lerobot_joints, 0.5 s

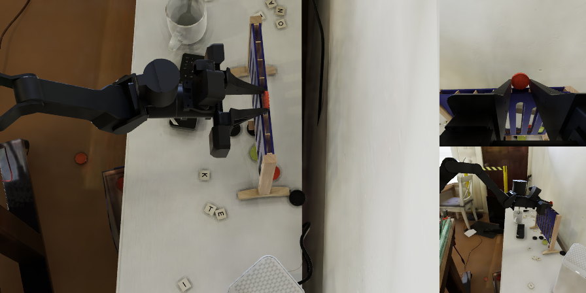R joints -1 134 82 45 12 2, 634 -48 265, 97 -23 -13, -23 -97 -1, 28. Camera 437 -463 1430, 9 29 -95, 96 -29 0
{"j1.pos": -1.1, "j2.pos": 134.1, "j3.pos": 81.7, "j4.pos": 44.6, "j5.pos": 12.0, "j6.pos": 2.3, "grip.pos": 33}

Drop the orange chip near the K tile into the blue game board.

{"j1.pos": -1.3, "j2.pos": 135.1, "j3.pos": 81.5, "j4.pos": 45.8, "j5.pos": 11.6, "j6.pos": 2.1, "grip.pos": 27}
